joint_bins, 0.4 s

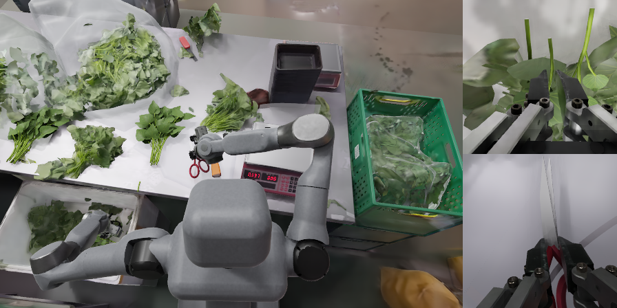R joints -131 -82 94 99 162 -11 45, 460 167 37, 33 33 -89, 42 -89 -18, 14. L joints 75 -19 5 -71 36 -10 31, 181 645 -357, 4 17 -98, -96 27 0, 10. Camera -86 -6 1095, 47 1 -88, 2 -100 0

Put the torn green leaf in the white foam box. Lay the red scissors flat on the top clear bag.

111 133 141 128 115 127 142 28 128 128 128 128 128 128 128 21
